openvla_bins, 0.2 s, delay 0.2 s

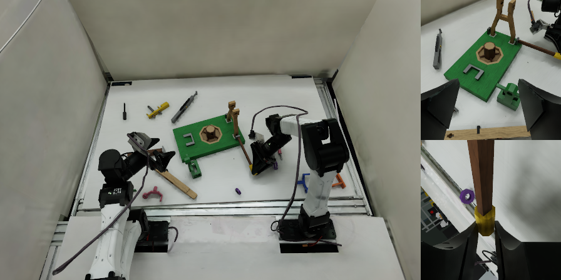R 181 126 993, -63 64 44, 68 18 71, 20. L -164 22 850, 66 -61 44, 75 54 -38, 78. Camera 964, -3 -53 -85

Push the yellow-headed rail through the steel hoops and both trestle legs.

125 120 133 128 128 128 0 128 128 128 128 128 128 226
